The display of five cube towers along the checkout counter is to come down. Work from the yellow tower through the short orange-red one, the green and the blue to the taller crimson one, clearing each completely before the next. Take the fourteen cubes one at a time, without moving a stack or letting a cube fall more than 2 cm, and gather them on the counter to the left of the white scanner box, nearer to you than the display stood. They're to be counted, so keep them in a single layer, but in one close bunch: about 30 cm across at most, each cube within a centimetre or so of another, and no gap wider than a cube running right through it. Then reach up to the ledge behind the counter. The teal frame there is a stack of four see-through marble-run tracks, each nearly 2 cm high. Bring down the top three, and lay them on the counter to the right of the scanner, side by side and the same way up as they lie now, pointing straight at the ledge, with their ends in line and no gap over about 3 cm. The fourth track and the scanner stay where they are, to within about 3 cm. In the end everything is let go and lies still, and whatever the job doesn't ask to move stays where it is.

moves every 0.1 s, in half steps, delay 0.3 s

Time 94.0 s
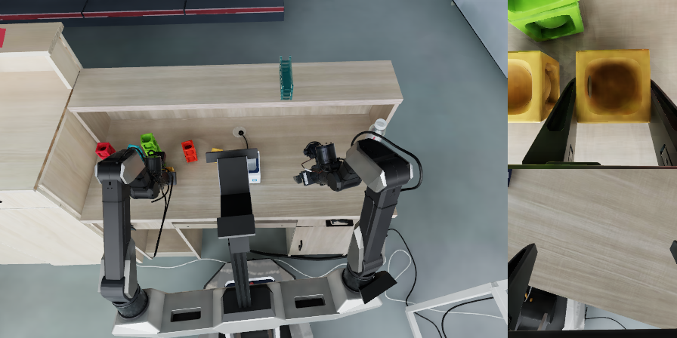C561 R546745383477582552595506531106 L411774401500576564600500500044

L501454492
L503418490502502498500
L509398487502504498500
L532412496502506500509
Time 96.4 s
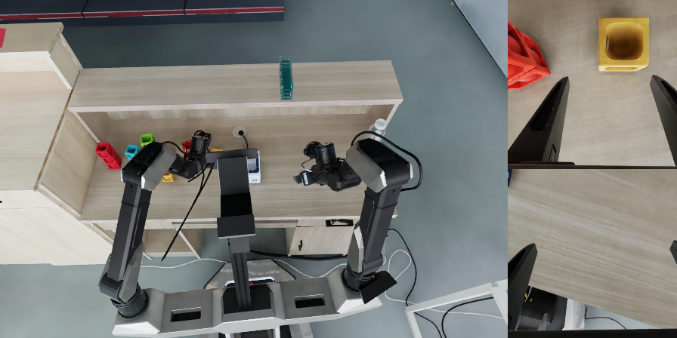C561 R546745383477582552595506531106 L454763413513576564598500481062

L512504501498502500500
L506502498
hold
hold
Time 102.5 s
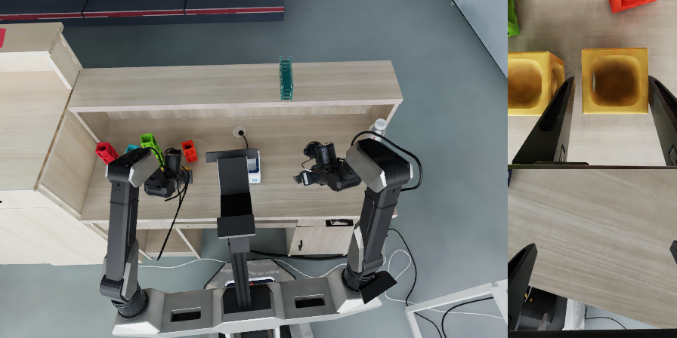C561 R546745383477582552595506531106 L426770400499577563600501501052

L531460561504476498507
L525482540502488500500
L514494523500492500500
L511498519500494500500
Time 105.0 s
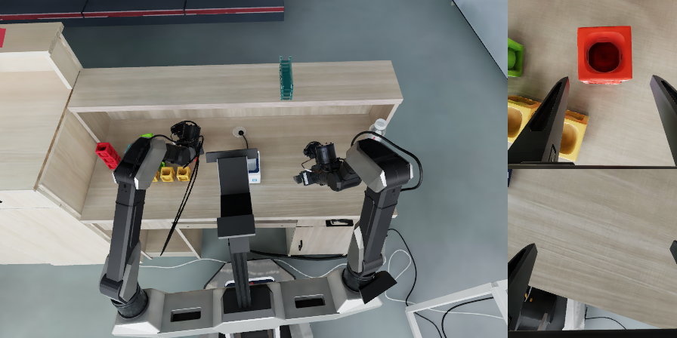C561 R546745383477582552595506531106 L434756418481576562596500530062

L493518515
L495516512
L495512512
L495512514
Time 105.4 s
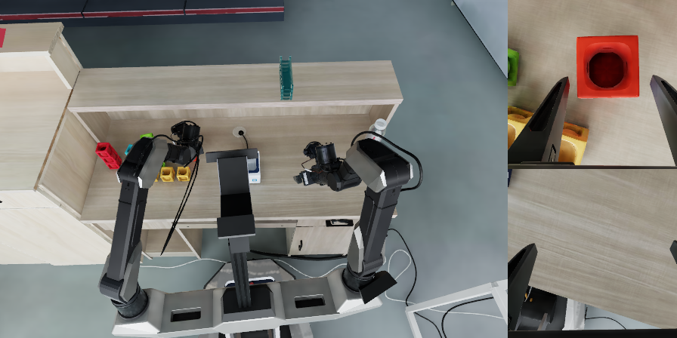C561 R546745383477582552595506531106 L433760422481576562595500530062

L495512512
L495510510
L496506506500500500468
L496500504500500500468
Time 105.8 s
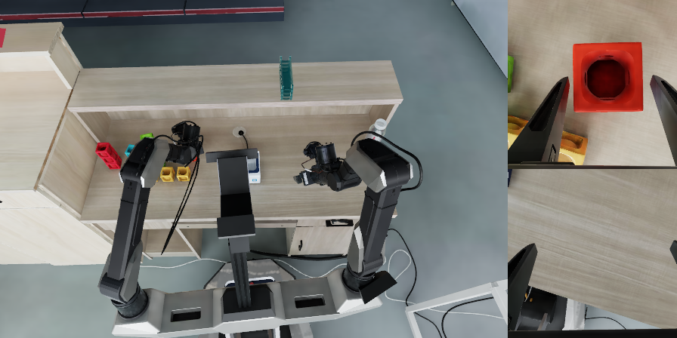C561 R546745383477582552595506531106 L432762424481576562595500530062

L498498504500500500481
L498500504500500500487
L498500502500500500487
L496500500500500500487
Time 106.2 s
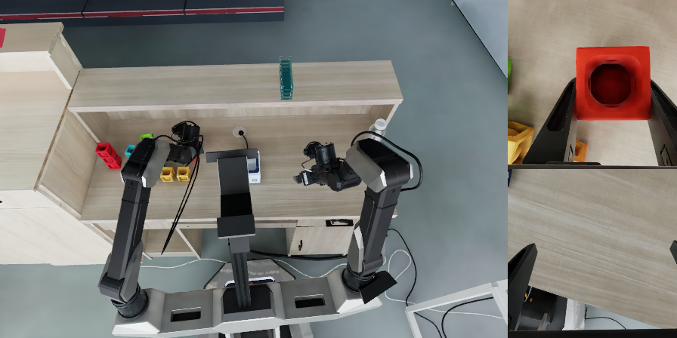C561 R546745383477582552595506531106 L432763424481576562595500530044

hold
hold
hold
hold
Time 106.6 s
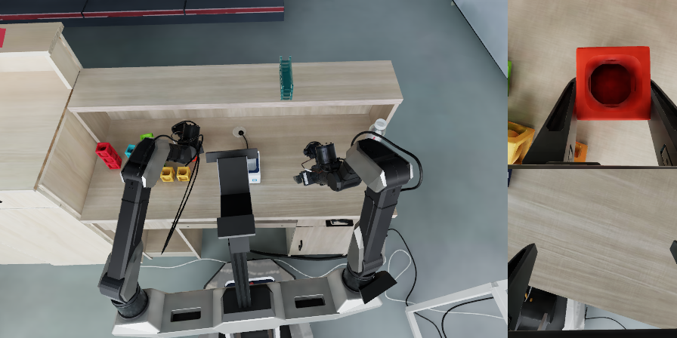C561 R546745383477582552595506531106 L432763425481576562595500530044

L498480496
L497460492
L482458471500504500490
L470468452502508498490
L462486443500506500490
L459496439498506502490
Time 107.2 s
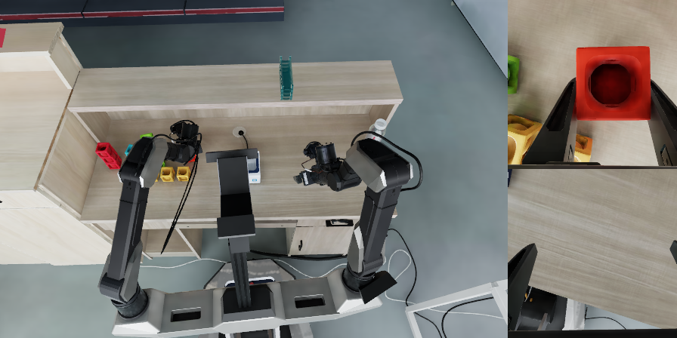C561 R546745383477582552595506531106 L431759423481577562596500529044

L461498437498508500490
L457498432500508500490
L468498453
L461502461500504500490
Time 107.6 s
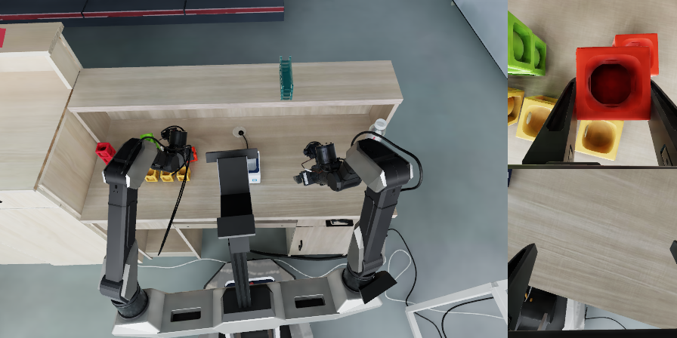C561 R546745383477582552595506531106 L425757413485576563597500523044

L446500466500508500490
L429500458500508500490
L450498474
L447500488500502500490
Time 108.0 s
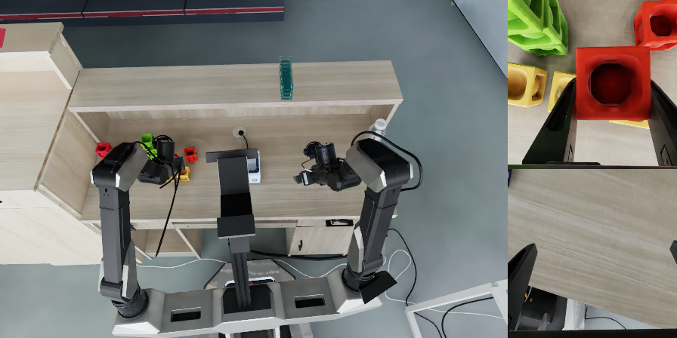C561 R546745383477582552595506531106 L418757404489576564598499517044

L440500499500508500490
L418498502502506502490
L442498502
L442500502500502500490
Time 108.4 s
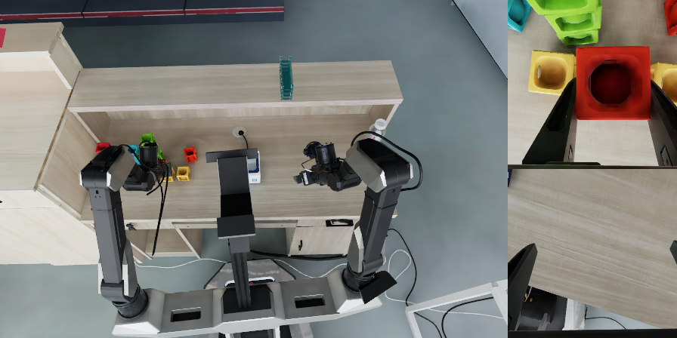C561 R546745383477582552595506531106 L405757399494577564599499510044

L438502503500508500490
L415500505500504502490
L442502503
L460512503500502500490
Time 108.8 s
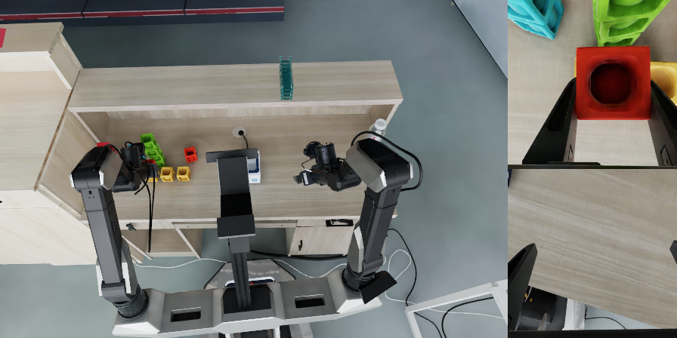C561 R546745383477582552595506531106 L396757399497576564600499506044

L470524504
L462532501500504500490
L458532503
L472536502
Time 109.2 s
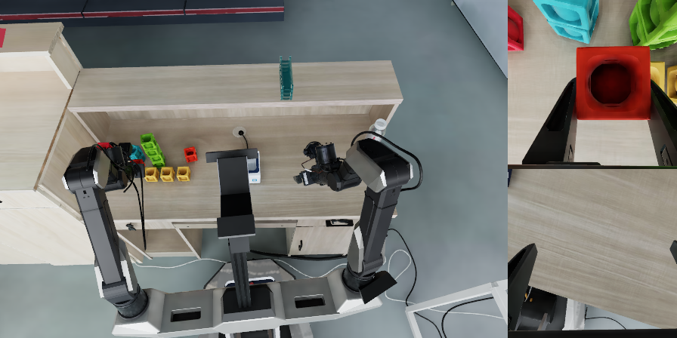C561 R546745383477582552595506531106 L384759400499577564600500502044

L488538503
L498536502
L502522500
L502516502
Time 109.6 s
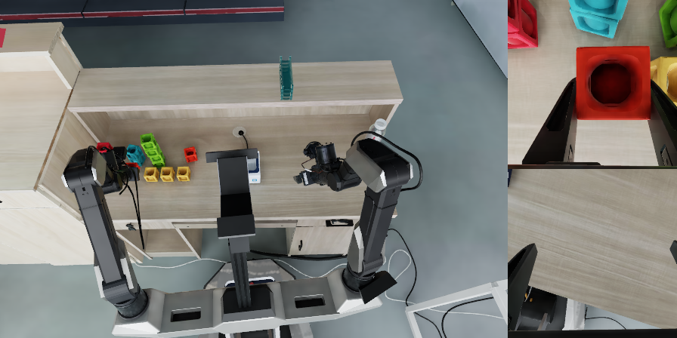C561 R546745383477582552595506531106 L378765400499576565600500502044

L502516502
L500516502
L502518500
L502516502
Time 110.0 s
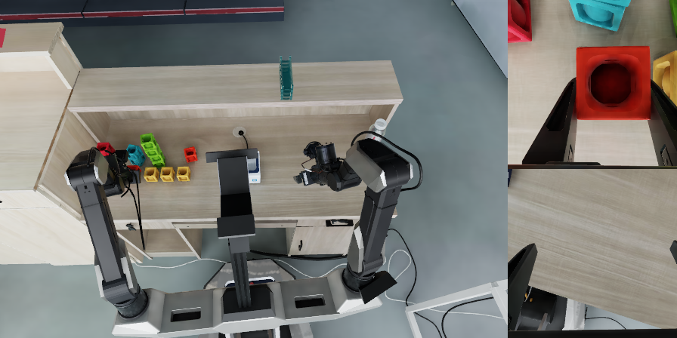C561 R546745383477582552595506531106 L378769400499576565600500502044

L500516504500502500490
L502514502
L500506502
hold
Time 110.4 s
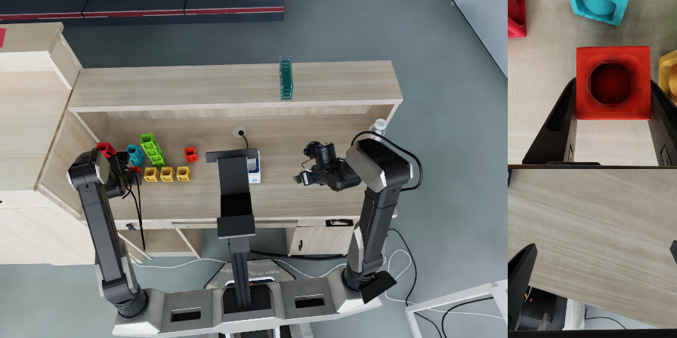C561 R546745383477582552595506531106 L378773400499577564600500502044

hold
hold
hold
L502500502502500500514
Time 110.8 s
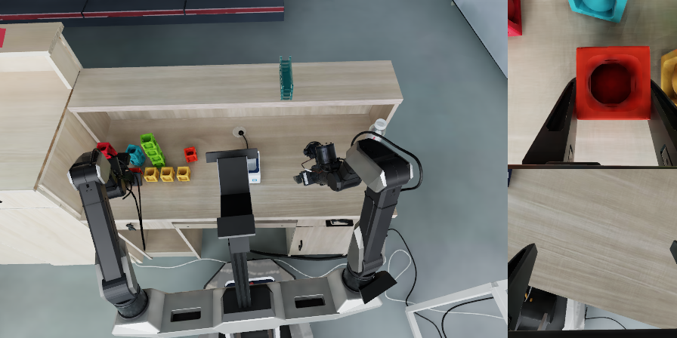C561 R546745383477582552595506531106 L378774400499577564600500501044

L500500502500500500508
L500478496
L501456492
L503418492504498500500
L505398490504496500500
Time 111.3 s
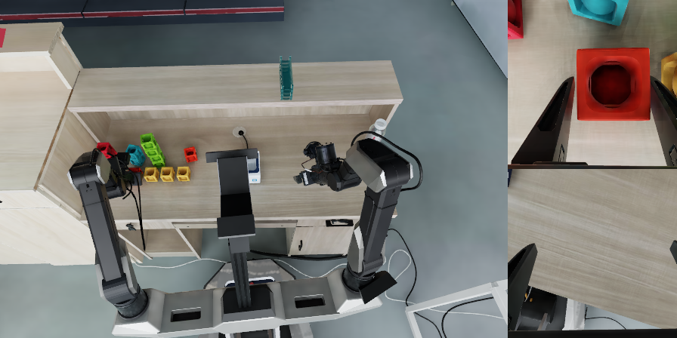C561 R546745383477582552595506531106 L378774400499577564600500501053

L528412496502492500508
L548432508502490502508
L573472516500494500507
L577500518500494498500
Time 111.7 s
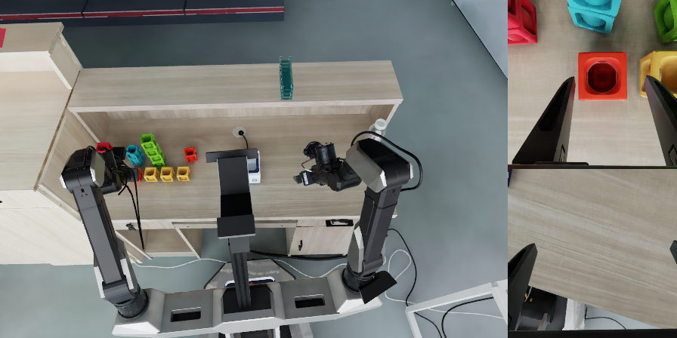C561 R546745383477582552595506531106 L379757399497576565600500505055

L573512520500494498500
L573514522500494500500
L574514526500494500500
L574514526500494500500
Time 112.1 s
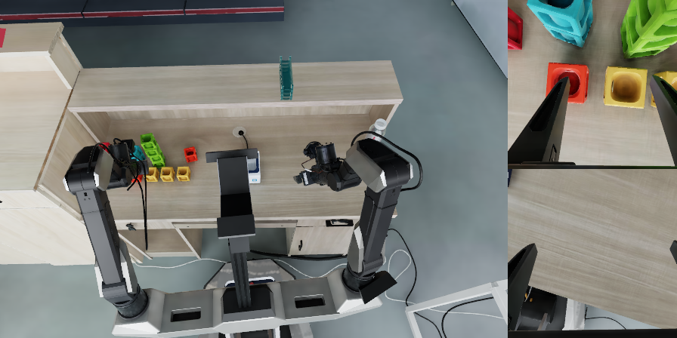C561 R546745383477582552595506531106 L391754401493576564599500510061

L572516524500492500500
L574516524500492500500
L574516524500494498500
L574516524500494498500
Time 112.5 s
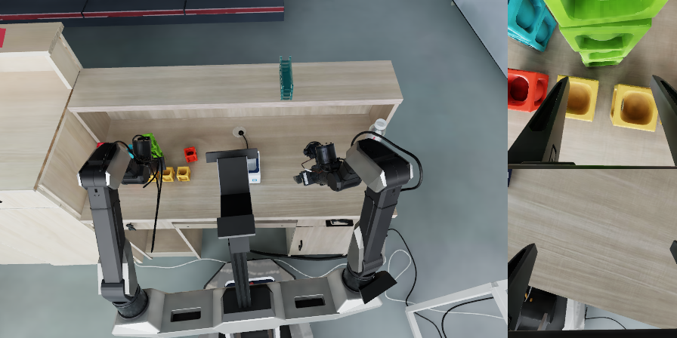C561 R546745383477582552595506531106 L405757406488576564598500518061

L570516524500494500500
L565514521500494500500
L547510516
L537508513
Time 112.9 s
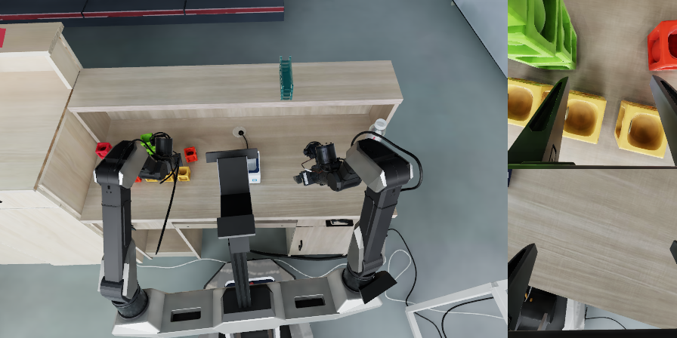C561 R546745383477582552595506531106 L417760410485576563597500523061

L531506510500496500500
L529506510
L527506508
L522504506500498500500
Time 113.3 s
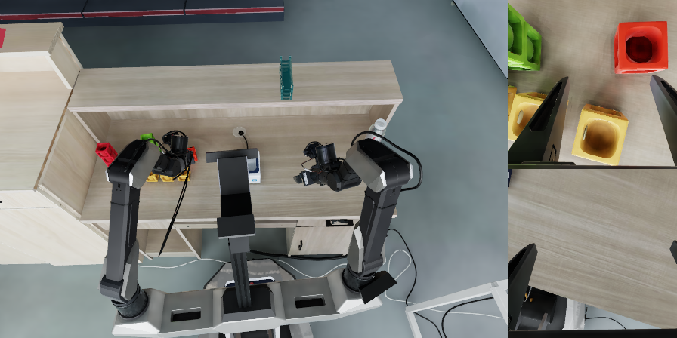C561 R546745383477582552595506531106 L426762413484576563597500525061

L516504505
L516504505
L516504505500498500500
L516504503
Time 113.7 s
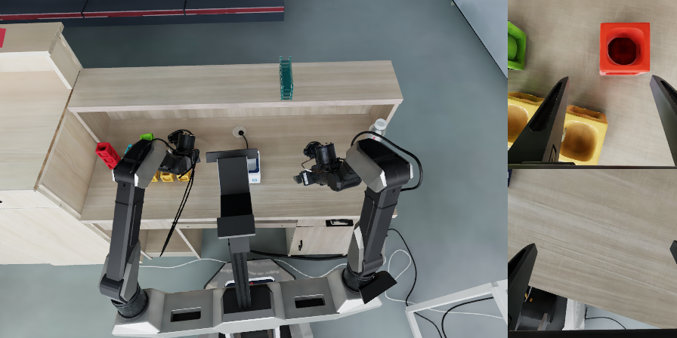C561 R546745383477582552595506531106 L430763415483576562596500527061

L514502503
L506502502
hold
hold
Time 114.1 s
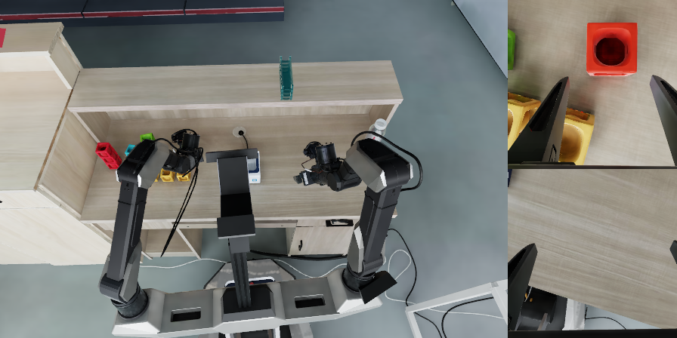C561 R546745383477582552595506531106 L433763416483577562596500527061

hold
L495514512
L492530521500502500500
L493526517
L491524515
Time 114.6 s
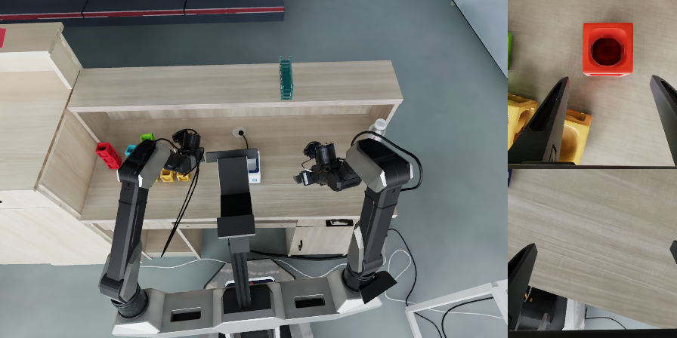C561 R546745383477582552595506531106 L434764416483576562596500527061

L495520518
L494518520
L495520514
L495516512
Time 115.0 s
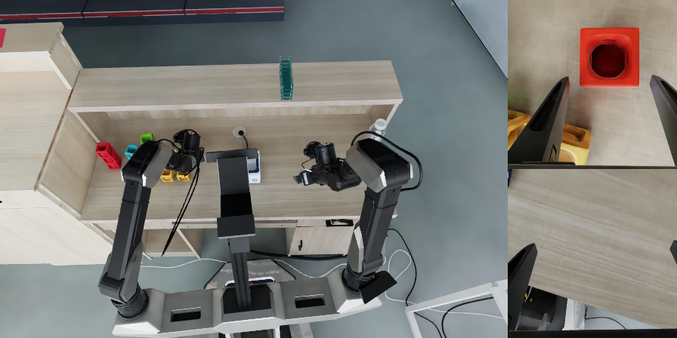C561 R546745383477582552595506531106 L433769420483576562596500527061

L497512512500502500500
L495512512
L495512510
L495512508
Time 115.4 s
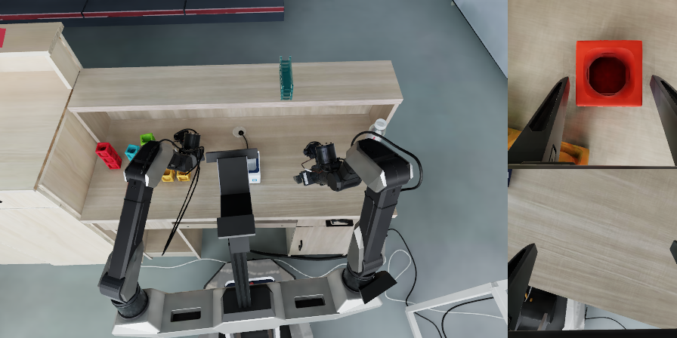C561 R546745383477582552595506531106 L432772423483576562596500526061

L498506506500502500469
L498502502500502500469
L498500502500500500481
L500500502500500500487
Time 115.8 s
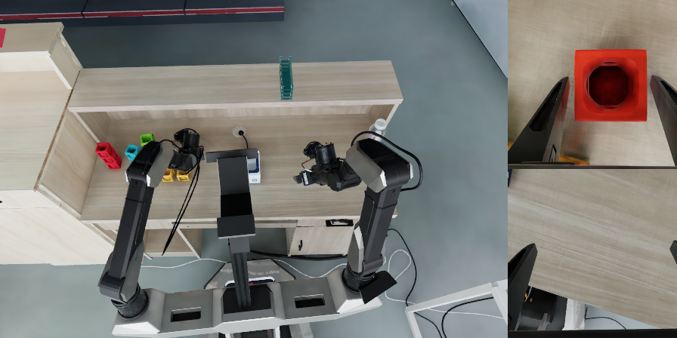C561 R546745383477582552595506531106 L432774424484576562597500526055

L500500502502500500487
L498500500500500500487
hold
hold
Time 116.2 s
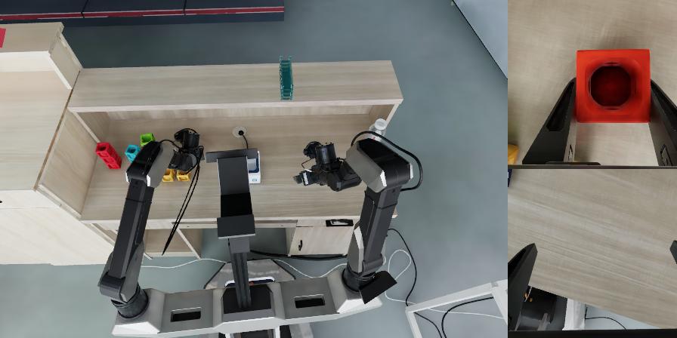C561 R546745383477582552595506531106 L432774424484576562597500526044

hold
hold
L500474500
L500448500500504500490
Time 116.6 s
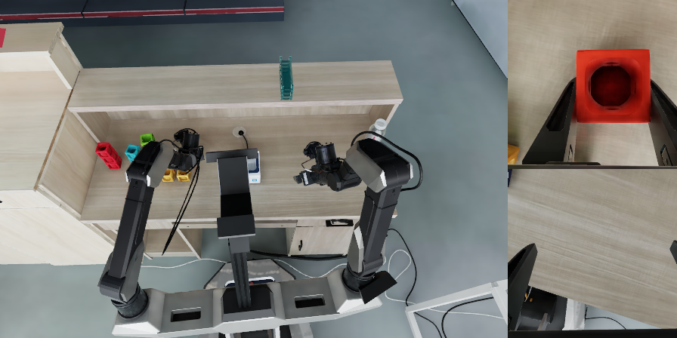C561 R546745383477582552595506531106 L432774424484576562597500526044

L501418488502508500490
L500406474504510498490
L496436448502512498490
L495470429500512500490
L496494419498510500490
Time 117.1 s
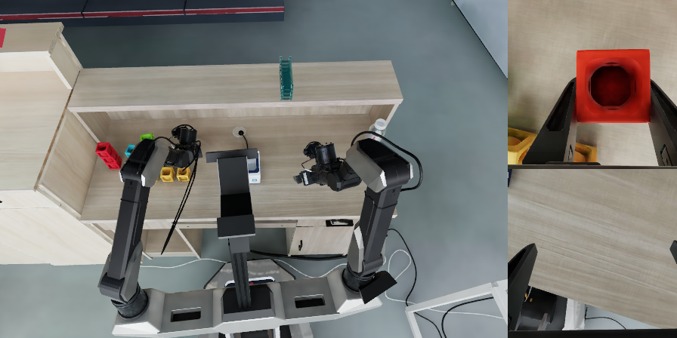C561 R546745383477582552595506531106 L431765422485577562597500522044

L496500417498512500490
L496498419498512500490
L494496421500510500490
L498498446500508500490
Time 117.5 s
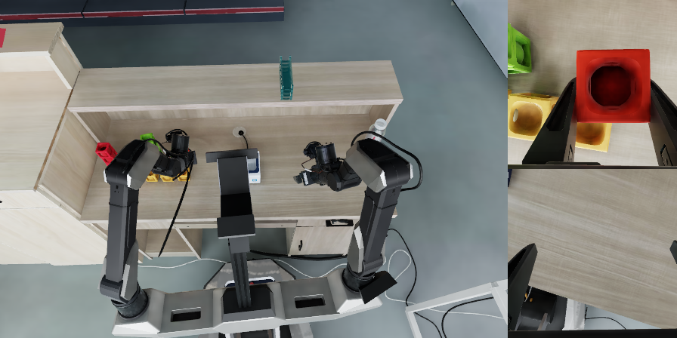C561 R546745383477582552595506531106 L430758410491576564599500515044

L496500446498508500490
L495498437500510500490
L493498435500508500490
L493524455498508500490
